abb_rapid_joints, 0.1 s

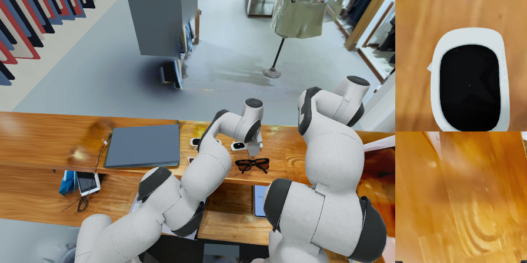R joints -90 -14 63 -113 13 106 118, 492 -503 413, -1 0 -100, -97 25 1, 78. L joints 107 -48 -135 -68 -38 108 95, 527 -236 272, 1 -10 -100, -98 -18 0, 78. Camera -68 -27 1091, 62 4 -78, 7 -100 0
T_ROB_R: MoveAbsJ [-90.1,-14.2,63.1,-112.8,13.1,105.7,118.3], vmax, fine, tool0;
T_ROB_R: g_MoveTo 78.0;
T_ROB_L: MoveAbsJ [107.0,-48.4,-135.3,-68.1,-37.5,107.8,95.3], vmax, fine, tool0;
T_ROB_L: g_MoveTo 78.0;

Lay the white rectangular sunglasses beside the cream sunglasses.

T_ROB_L: MoveAbsJ [106.0,-45.0,-133.1,-66.3,-36.1,102.8,93.8], vmax, fine, tool0;
T_ROB_L: g_MoveTo 77.5;
